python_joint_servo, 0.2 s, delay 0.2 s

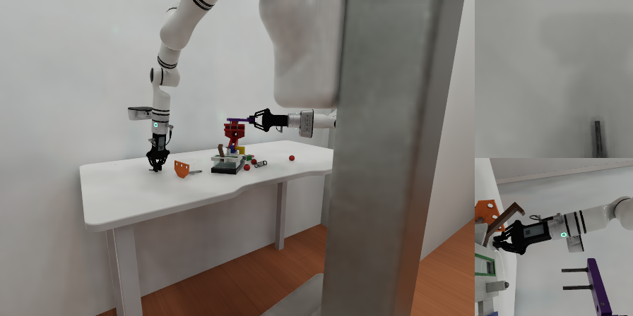R joints 7 99 -155 -60 25 -59 -78, 304 -38 188, 62 78 2, 7 -9 99, 17. L joints -63 -99 -14 -19 -106 46 148, 447 293 17, 16 7 -98, 38 -93 -1, 11. Camera -428 576 273, 78 -58 -24, -60 -80 0
right.servo_j([0.119, 1.735, -2.709, -1.043, 0.430, -1.024, -1.368])
right.gripper.move(0.017)
left.servo_j([-1.104, -1.724, -0.249, -0.323, -1.844, 0.804, 2.581])
left.gripper.move(0.011)

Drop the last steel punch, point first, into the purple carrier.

right.gripper.move(0.002)
left.servo_j([-1.176, -1.439, -0.169, -0.808, -1.772, 0.823, 2.266])
left.gripper.move(0.000)
